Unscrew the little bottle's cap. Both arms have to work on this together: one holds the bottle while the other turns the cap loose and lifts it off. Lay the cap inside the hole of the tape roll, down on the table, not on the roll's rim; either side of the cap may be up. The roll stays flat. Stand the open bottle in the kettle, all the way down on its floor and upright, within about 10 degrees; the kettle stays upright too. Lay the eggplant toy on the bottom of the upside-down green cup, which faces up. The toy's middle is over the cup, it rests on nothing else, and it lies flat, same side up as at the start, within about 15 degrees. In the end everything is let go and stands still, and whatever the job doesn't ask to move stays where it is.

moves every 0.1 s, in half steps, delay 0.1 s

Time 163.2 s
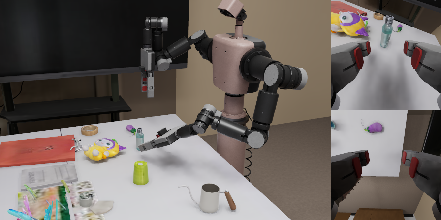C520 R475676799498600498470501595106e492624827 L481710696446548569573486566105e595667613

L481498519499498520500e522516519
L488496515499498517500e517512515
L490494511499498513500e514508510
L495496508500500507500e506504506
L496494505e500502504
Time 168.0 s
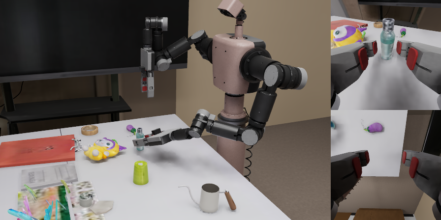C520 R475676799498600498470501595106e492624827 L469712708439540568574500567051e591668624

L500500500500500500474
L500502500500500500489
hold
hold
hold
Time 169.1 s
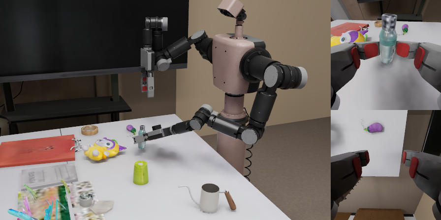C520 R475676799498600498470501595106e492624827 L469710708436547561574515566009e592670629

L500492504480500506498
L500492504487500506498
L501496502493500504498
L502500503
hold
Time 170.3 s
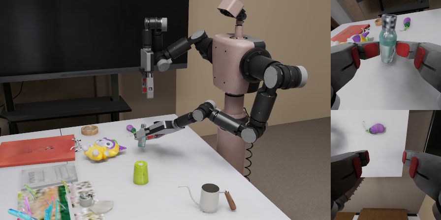C520 R475677793499600496476504597106e492624824 L469709708433551554573528563010e594671635

R502518377488540493500e503508438
R501520361488544493500e506508427
R502518351488546493500e511506421
R502516347488548493500e515504419
R500514348489548498500e519500419
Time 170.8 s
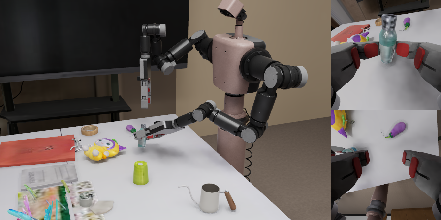C520 R475682758501599484518516597106e493626807 L469709708433551554573528563010e594671635

R500510355488546500500e524500423
R500504367488542500500e527496428
R500498381489536502500e526492436
R501494402491528504500e524492449
R501494428493518504500e518494462
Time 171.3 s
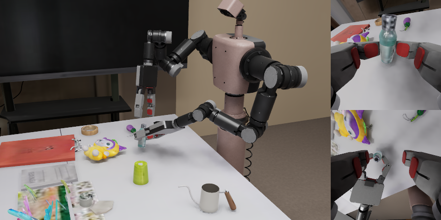C520 R474683723492596475554526580106e499626789 L469709708433551554573528563010e594671635

R502496458495510503500e512496478
R502498484e505500492
hold
hold
hold
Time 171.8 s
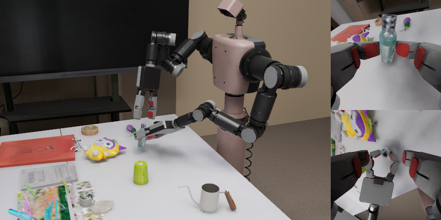C520 R474683715488595473559529575106e502625784 L469709708433551554573528563010e594671635

hold
R498512494502500499460
R496522491502500499460
R496526491500500500489
R497526488500500500495
R497520492500500500508e492498510
R497520495500500500491e491498513
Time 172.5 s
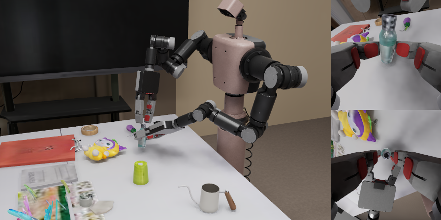C520 R474688712489596473559529575052e502627784 L469709708433551554573528563010e594671635

R493524497
R498522494500500500506
R501512497500500500471
R500504500500500500478
hold
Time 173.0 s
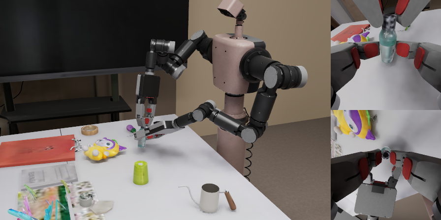C520 R474693711489596473559529575019e502628786 L469708709433551555572527563010e594671635

R500500500500500500509
hold
hold
R500500500500500500505
hold
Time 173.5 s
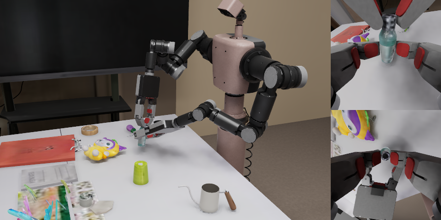C520 R473693711489596473559528575017e501628786 L469707709433550555573527563010e594671635

hold
hold
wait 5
R500500500505458511500
R498500501511416524500
R498498501511408528500
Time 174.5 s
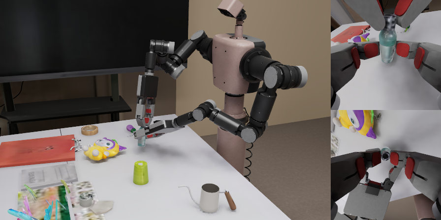C520 R473693711489596473538529588017e500627787 L468707709433550555572527563010e594671635

R498500501511408528500
R498500501512406526500
R498498501512406526500
R497498499511408528500e498498501
R498500501511408528500e502506499
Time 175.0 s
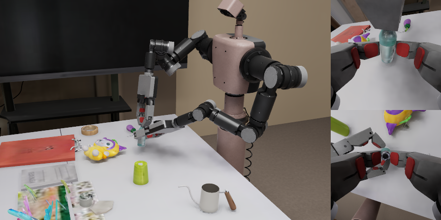C520 R473693711489596474447517583017e497621791 L468707709433550554572527564010e594671635

R500500500510408527500
R499500498510406527500
R499492503507448515500
R499482506502492503500
R502476506
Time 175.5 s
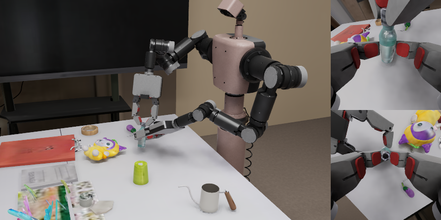C520 R473692711489596473405497530017e496619792 L469708708433551554572528563010e594671635

R503474508
R502472506
R502480503
R503480505
R503476508
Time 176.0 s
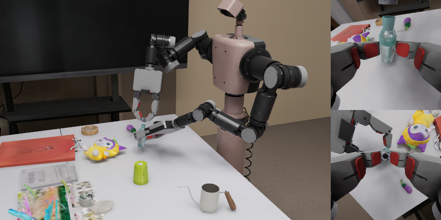C520 R474686713488596473405497531017e495616792 L469708708433551554572528563010e594671635

R502474506
R499486503
hold
hold
hold
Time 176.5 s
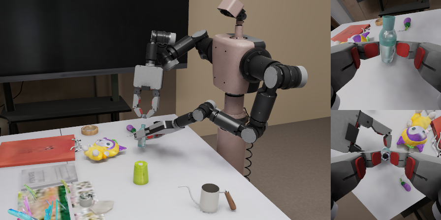C520 R474682713488596473405497531017e495614793 L469708708433551554572528563010e594671635

R478506502497510499500e498506508
R415522512492538498500e493516523
R336542537486568500500e488526541
R273560584484590505500e486536556
R245572640486598511500e489540564
R251572686489594516500e491540568
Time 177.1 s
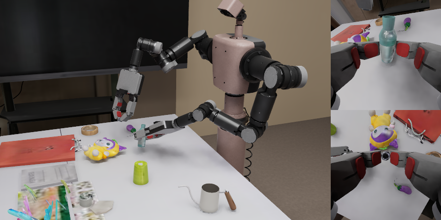C520 R435690725470592473435501576017e493619801 L469708708433551554572528563010e594671635

R287562708495580518500e495534563
R346546689499560517500e499526550
R414526624500536512500e500516533
R469512548500512504500e500506514
R495502508
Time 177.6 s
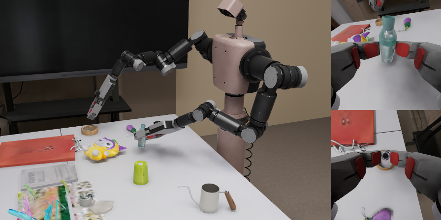C520 R393703769448585494487499599017e492626814 L469708708433551554572528563010e594671635

hold
hold
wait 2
L505502485505496497498e510504494
L516508447519486493498e543518482
L530514402532474491498e583528470
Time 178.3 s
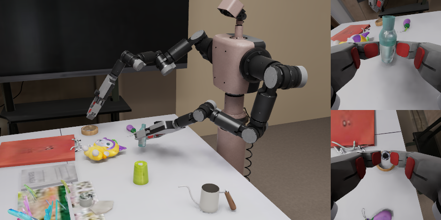C520 R392702768447585493486499599017e492626814 L470708706433550555571524566010e596672634

L539514373534466490498e603528465
L542508376528470492498e597518469
L530500417517480496498e565508479
L512500464506492498498e528502492
L503502493
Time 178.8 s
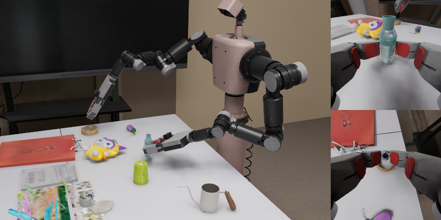C520 R392702768447585493486499599017e492626814 L478710681424542549555503583010e616676627

hold
hold
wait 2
R498512501 L500504500
R497524499 L501508502
R498530501 L501510502
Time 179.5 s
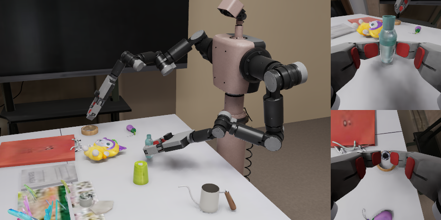C520 R392704768447585493486500599017e492627814 L478710680424542549555502584009e617677627

R498530501 L500512500503498501498
R500524500 L498510501
R500522500 L501508502
R499526498 L500506500
R498530501 L500506500
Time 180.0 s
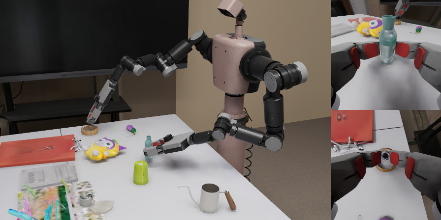C520 R392710768447585493486500599017e493629814 L478712681423541549554502584009e617677627

R500530500 L500506500
R500526500 L500504500
R500520500 L500506500
R500518500 L500506500
R500510500500500500520 L502504499500500500514
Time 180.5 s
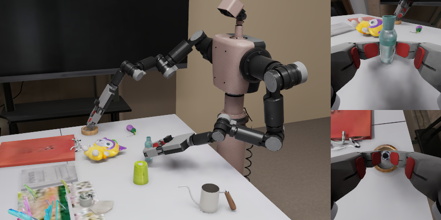C520 R391717768447585493486500599017e493631813 L477713681423541549554501584009e618677627

R500504500500500500520 L503502498500500500506
R500500500500500500507 L503500498500500500512
R500500500 L503500498499500498506
R501500497500500500508 L503502498499500498514
L503502498500500500507
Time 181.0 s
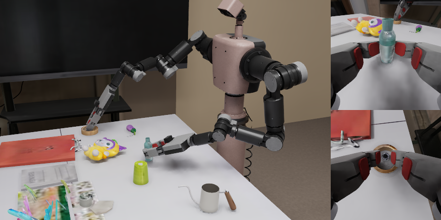C520 R391717768447585493487500599036e494632812 L478713680423541549554502584018e618677627

L504500500500500500520
R500500500500500500506 L504500500500500500511
L503502498500500500540
L503502498500500500540
R500494500 L505494497496500493517
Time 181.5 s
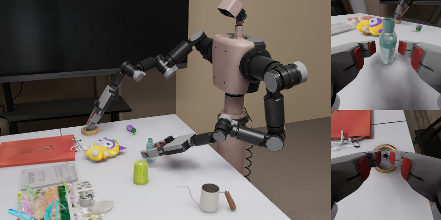C520 R391717768447584493486500599032e494632812 L479714680423541549554502584064e618677627

R500488500 L505486497491500487506
R498484501 L504474500488500481509
R500480500 L504468500485500476505
R500486500 L500474500490500485500
R500484500500500500540 L497472499491500487506
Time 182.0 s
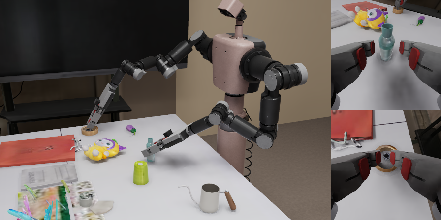C520 R392715767448585493486500599036e493631812 L481710679431557544554501584079e607675631

R500478500500500500537 L505474497486500478508
R497482499500500500514 L500474500488500484500
R498480501500500500534 L498472501489500486506
R500474500500500500536 L506476498486500478509
R499478498500500500511 L497472499489500486500
